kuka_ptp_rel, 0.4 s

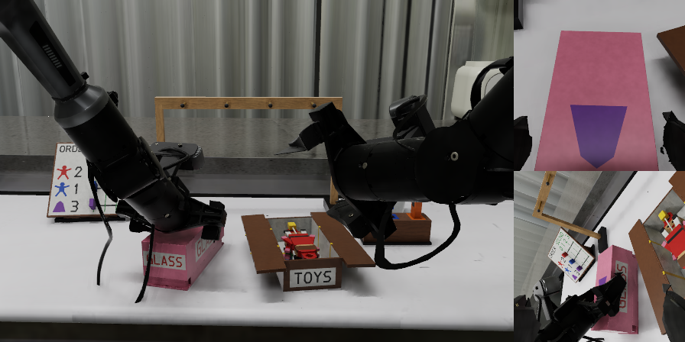R joints 38 71 -14 11 -37 60, 276 -116 179, 84 48 -25, 1 -48 -88, 88. L joints -38 113 -52 -59 -24 38, 402 70 56, 76 -14 -64, -18 -98 -1, 88. Camera -271 -71 323, 97 5 -25, 5 -100 0

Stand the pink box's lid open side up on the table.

R: PTP_REL {A1 2.20, A2 -1.81, A3 -2.16, A4 -3.85, A5 0.85, A6 17.52}
R: GRIP(88.0)
L: PTP_REL {A1 0.05, A2 0.10, A3 -0.23, A4 -0.96, A5 0.50, A6 1.08}
L: GRIP(88.0)
